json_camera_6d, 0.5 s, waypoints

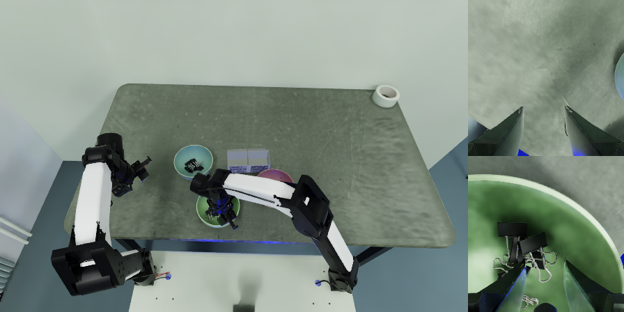R -42 207 933, 1 57 82, 52 70 -49, 31. L -310 90 854, 0 35 94, 76 -61 23, 35. Camera 922, 1 -56 -83
{"right": {"position": [-0.042, 0.207, 0.933], "rotation": [0.857, -0.428, 0.288, 0.516, 0.705, -0.487], "gripper": 0.031}, "left": {"position": [-0.310, 0.090, 0.854], "rotation": [-0.651, -0.710, 0.267, 0.759, -0.609, 0.230], "gripper": 0.035}}

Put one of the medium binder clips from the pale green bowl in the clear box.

{"right": {"position": [-0.046, 0.208, 0.938], "rotation": [0.858, -0.415, 0.302, 0.513, 0.710, -0.483], "gripper": 0.000}, "left": {"position": [-0.310, 0.090, 0.854], "rotation": [-0.650, -0.712, 0.266, 0.760, -0.609, 0.228], "gripper": 0.034}}
